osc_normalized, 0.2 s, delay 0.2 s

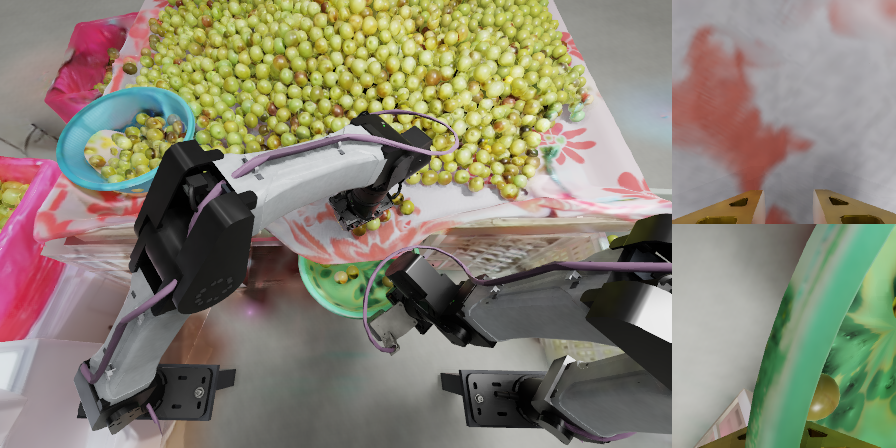R 172 -124 291, 25 23 -94, 68 65 33, 8. L 316 -25 387, 11 14 -98, 51 -86 -6, 18. Camera 54 2 923, 42 1 -91, 2 -100 -1

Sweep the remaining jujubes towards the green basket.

[-0.002, -0.005, -0.002, -0.005, 0.001, -0.003, 1.00, 0.024, -0.038, 0.142, -0.006, -0.048, -0.141, 0.62]
